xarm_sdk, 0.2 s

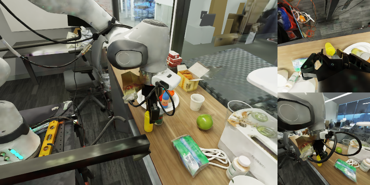R 537 -135 76, 0 0 -100, 16 99 -1, 57. Camera 361 -532 505, 25 77 -59, 95 -31 0
arm.set_servo_cartesian([537.1, -135.4, 76.0, -179.7, -0.2, 170.7])
arm.set_gripper_position(586)

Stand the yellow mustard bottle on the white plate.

arm.set_servo_cartesian([531.6, -134.7, 76.4, -180.0, 0.0, 170.7])
arm.set_gripper_position(165)
